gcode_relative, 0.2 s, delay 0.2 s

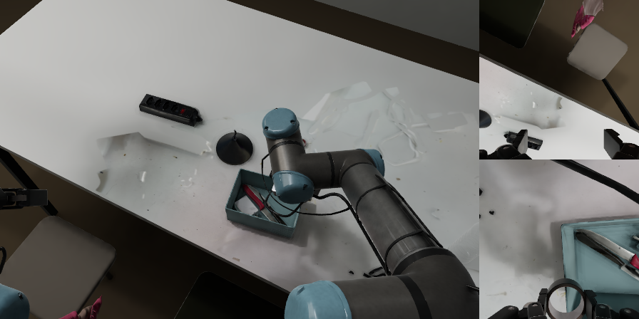R 523 -214 116, -3 -26 -97, 42 87 -25, 45. L 373 364 414, 47 -1 -88, -1 100 -1, 87. Camera 2 -31 1105, 54 -2 -84, -4 -100 0

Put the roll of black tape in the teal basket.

T1 G91 G1 X1.2 Y3.1 Z0.1 A-0.2 B-0.3 C-0.4 S5.5
T2 G91 G1 X0.0 Y0.0 Z0.0 A0.0 B0.0 C0.0 S87.6
